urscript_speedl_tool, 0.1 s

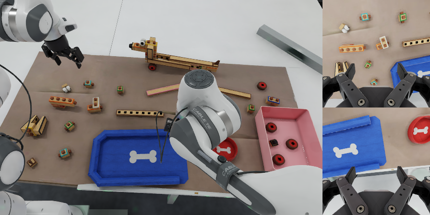R 99 718 302, 1 100 0, 99 -1 -17, 87. L -373 660 594, 1 100 0, 98 -1 -19, 88. Camera 975, 2 86 51, 100 -2 0

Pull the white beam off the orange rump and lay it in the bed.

speedl(in_tool([0.000, 0.000, 0.000, 0.00, 0.00, 0.00]), a=5) # right
rq_move(1) # right
speedl(in_tool([-0.007, 0.002, 0.106, -0.24, 0.33, 0.61]), a=5) # left
rq_move(0) # left
